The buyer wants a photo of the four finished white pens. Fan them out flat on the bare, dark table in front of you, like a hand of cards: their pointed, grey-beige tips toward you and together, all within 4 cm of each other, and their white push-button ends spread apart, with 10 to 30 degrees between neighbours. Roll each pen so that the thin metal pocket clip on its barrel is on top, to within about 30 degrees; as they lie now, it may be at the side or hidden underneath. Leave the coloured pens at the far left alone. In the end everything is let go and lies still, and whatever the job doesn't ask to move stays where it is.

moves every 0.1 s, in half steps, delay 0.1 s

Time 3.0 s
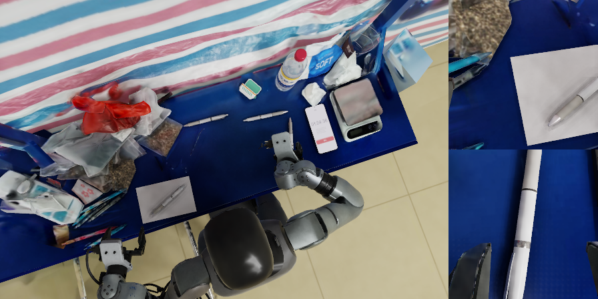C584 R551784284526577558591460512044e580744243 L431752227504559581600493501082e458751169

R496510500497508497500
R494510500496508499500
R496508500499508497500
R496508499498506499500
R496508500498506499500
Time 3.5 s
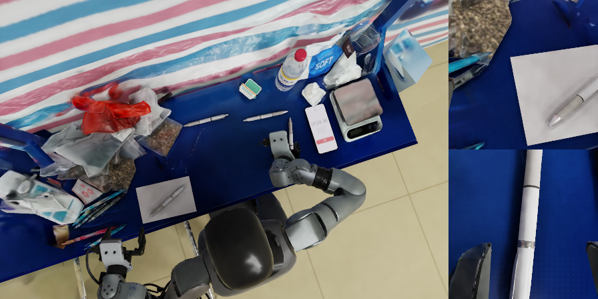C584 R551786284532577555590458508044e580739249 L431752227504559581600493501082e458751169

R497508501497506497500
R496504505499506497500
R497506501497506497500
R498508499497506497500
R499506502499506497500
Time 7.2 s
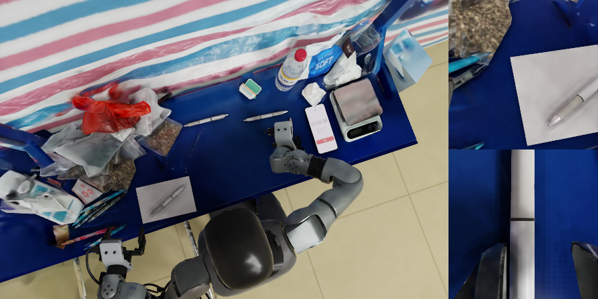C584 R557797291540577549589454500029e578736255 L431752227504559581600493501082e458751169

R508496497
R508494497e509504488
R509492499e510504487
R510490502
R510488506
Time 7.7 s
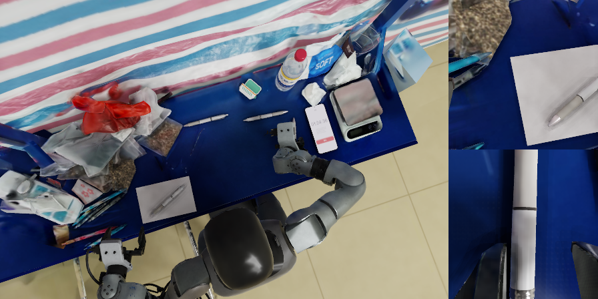C584 R559796290540578548589454500029e579736253 L431752227504559581600493501082e458751169

R511490504
R506484502
R504478501
R498482495
R493490491e502510490
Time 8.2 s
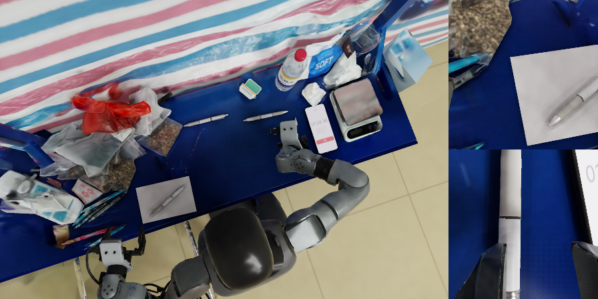C584 R561792291540577549589454500029e580734253 L431752227504559581600493501082e458751169

R489496489e500516489
R490496492
R493492497
R493496495
R493498495
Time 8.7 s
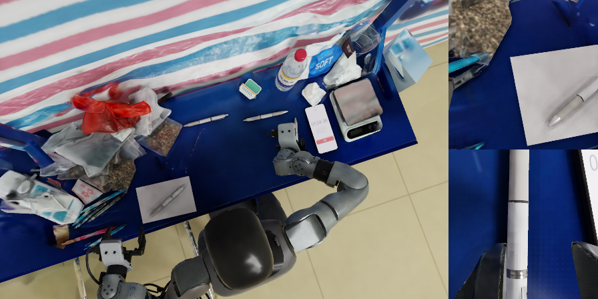C584 R558792288540578548589454501029e580735252 L431752227504559581600493501082e458751169

R493498495
R493498495
R494500493
R494500493
R494500493
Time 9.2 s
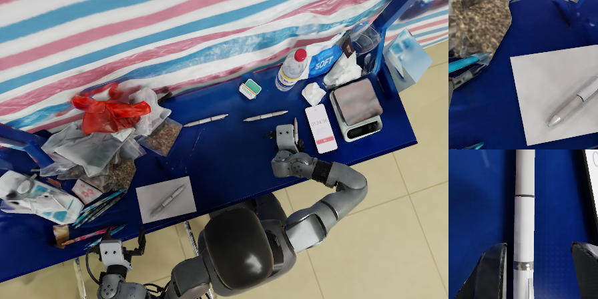C584 R557791287540578549589454500029e580736252 L431752227504559581600493501082e458751169

R494500493
R492500493
R492500493
R492500493
R494500493
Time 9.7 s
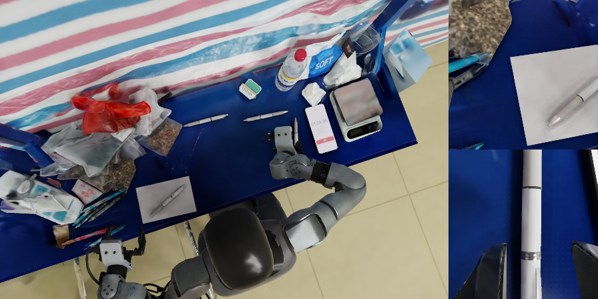C584 R556791286541577549589454500029e580737252 L431752227504559581600493501082e458751169

R495500496
hold
hold
hold
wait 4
R504500501502490512514
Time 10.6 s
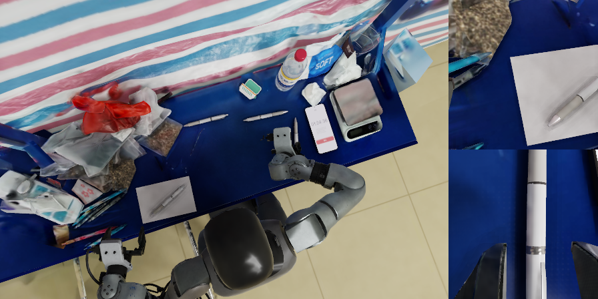C584 R555791286540578549589454500029e581736251 L431752227504559581600493501082e458751169

R507498503502478522514
R509494506499472530508
R502492512496468533500
R499494513489472534500
R501494513483474532500
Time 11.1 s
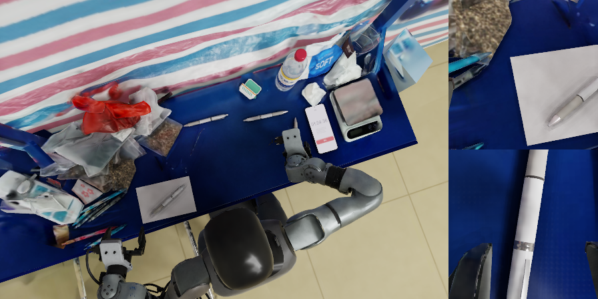C584 R558791285516585550594471519043e586725247 L431752227504559581600493501082e458751169

R506494513477480532500
R510496508471486529500e501464496
R512496509469492529500e500486500
R513496510467498528500
R513494510478500517500
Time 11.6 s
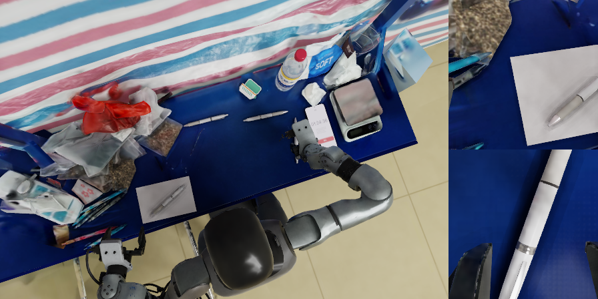C584 R558790287490594532594499534043e587716247 L431752227504559581600493501082e458751169

R514496508479504515500
R514498501476506516500
R519498506479506515500
R522502500479508515500e498524506
R519502501479510515500e495528507
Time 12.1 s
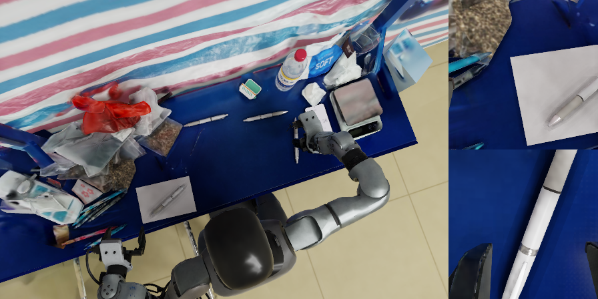C584 R559790287477596517594517531043e586718250 L431752227504559581600493501082e458751169

R517496507481512516500
R519490512483512515500
R520496504481514516500
R519500501480514518500
R519500501482516519500
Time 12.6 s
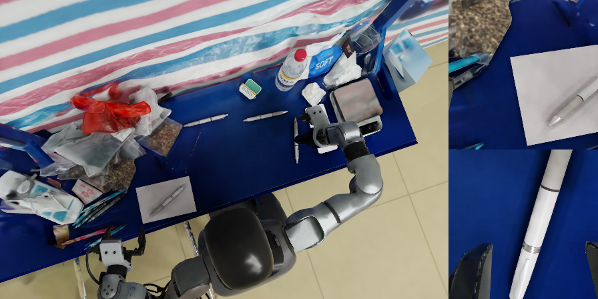C584 R559789288464593506592534522043e583723253 L431752227504559581600493501082e458751169

R521500502482518519500
R521500502483518517500
R521500502482518519500
R522500500482520519500
R522500500485518516500
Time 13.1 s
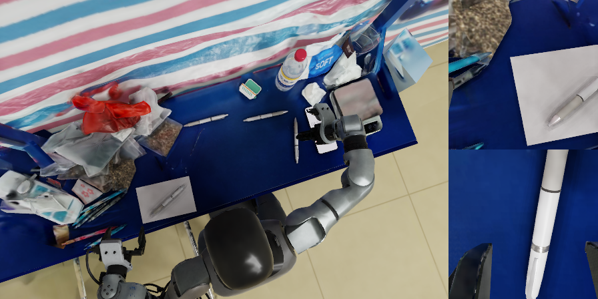C584 R560789289449586499586551507043e580725257 L431752227504559581600493501082e458751169

R522500498491514507500
R518500498496508500500
R511498500
R508498501
R508498501
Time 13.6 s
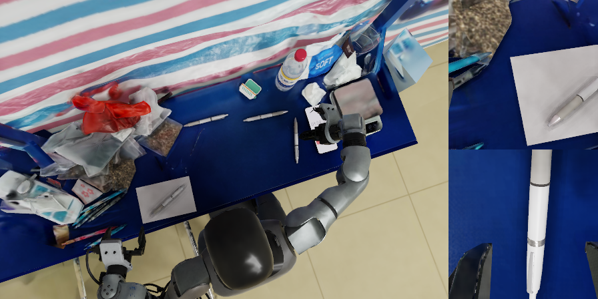C584 R561789288446584497584554501043e578727259 L431752227504559581600493501082e458751169

R507498503
R507498503
R507498503
R506498500
R507498503
R506498502
